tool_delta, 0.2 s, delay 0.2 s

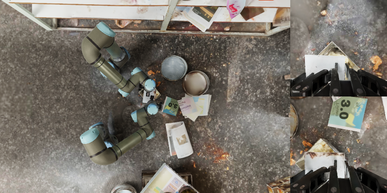R 97 1900 -99, 1 100 10, -13 10 -99, 23. L 76 1900 8, -1 100 -10, 12 10 99, 22. Camera 1995, 3 100 -3, 100 -3 0

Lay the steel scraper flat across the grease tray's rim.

R503480501501499498499 L499516498501500499501
